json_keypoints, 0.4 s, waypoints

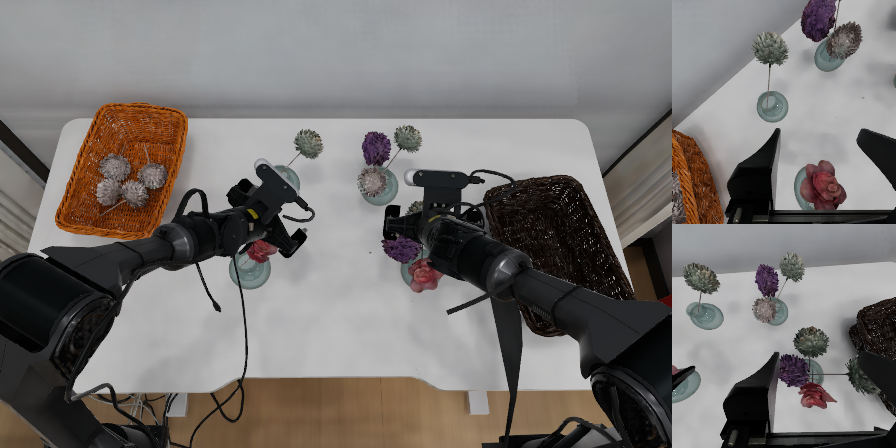R 362 -147 179, 58 -2 -82, -4 -100 -1, 99. L 389 103 131, 54 -31 -78, -65 -75 -15, 99. Camera 3 5 907, 43 0 -90, 2 -100 1
{"right": {"points": [293.1, -144.6, 277.0, 364.9, -87.2, 179.6, 360.0, -205.9, 178.5]}, "left": {"points": [324.2, 140.7, 224.5, 350.2, 58.6, 122.0, 427.4, 147.3, 139.4]}}

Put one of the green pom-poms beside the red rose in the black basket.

{"right": {"points": [293.1, -144.4, 277.1, 364.9, -86.4, 179.7, 360.0, -206.1, 178.6]}, "left": {"points": [237.3, 23.0, 141.0, 279.6, -83.9, 71.9, 356.5, 7.4, 81.5]}}
